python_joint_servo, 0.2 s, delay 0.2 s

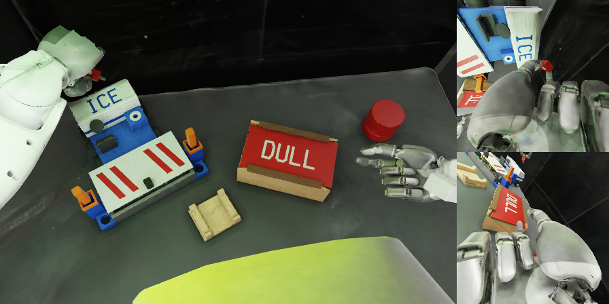R joints 105 -74 -49 95 37 4 -23, 432 -272 133, 42 91 -4, 8 1 100, 26, tips -47 -76 198, -44 -110 198, -25 -78 96, -5 -80 91, 14 -87 81. L joints 78 -39 13 59 -140 8 10, 682 247 192, 46 16 -88, 85 -36 38, 18, tips -45 80 194, -44 108 194, -26 76 99, -5 79 94, 13 84 83. Camera 167 43 784, 44 -7 -90, -16 -99 0
right.servo_j([1.827, -1.299, -0.847, 1.664, 0.650, 0.075, -0.406])
right.gripper.move(0.026)
right.move_thumb(-0.047, -0.076, 0.198)
right.move_index(-0.044, -0.110, 0.198)
right.move_middle(-0.025, -0.078, 0.096)
right.move_ring(-0.005, -0.080, 0.091)
right.move_little(0.014, -0.087, 0.081)
left.servo_j([1.363, -0.686, 0.225, 1.031, -2.447, 0.135, 0.180])
left.gripper.move(0.018)
left.move_thumb(-0.045, 0.080, 0.194)
left.move_index(-0.044, 0.108, 0.194)
left.move_middle(-0.026, 0.076, 0.099)
left.move_ring(-0.005, 0.079, 0.094)
left.move_little(0.013, 0.084, 0.083)

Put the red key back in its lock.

right.gripper.move(0.027)
right.move_index(-0.044, -0.110, 0.197)
left.servo_j([1.544, -0.590, -0.166, 1.118, -2.419, 0.038, 0.078])
left.gripper.move(0.000)
